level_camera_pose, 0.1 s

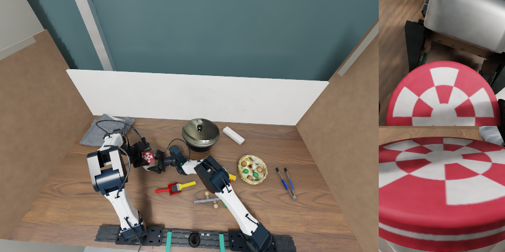R -214 840 451, -98 20 0, 0 -1 100, 75. L -229 782 456, 59 79 15, 31 -5 -95, 91. Camera 882, 2 74 67, 100 -2 0
R446710363402520500500499600075 L443695364559579515531495405091

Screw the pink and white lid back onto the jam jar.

R446710364402520503503501600055 L443695364558579517533496406091
